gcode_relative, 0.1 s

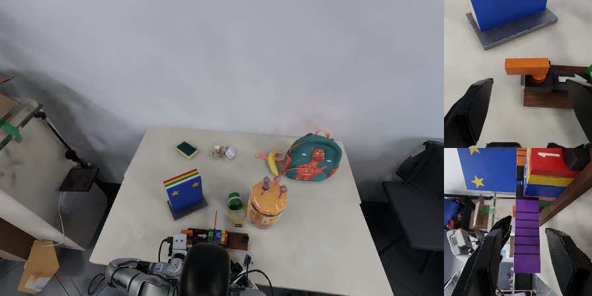R 175 -41 59, 71 70 -3, 2 -7 -100, 37. L 222 113 76, 85 1 -53, 3 -100 3, 67. Camera -78 -38 1030, 64 3 -77, 8 -100 3

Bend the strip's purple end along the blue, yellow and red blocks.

T1 G91 G1 X2.1 Y-3.6 Z8.3 A-2.7 B-1.5 C2.6 S37.1
T2 G91 G1 X0.0 Y0.0 Z0.0 A0.0 B0.0 C0.0 S68.0
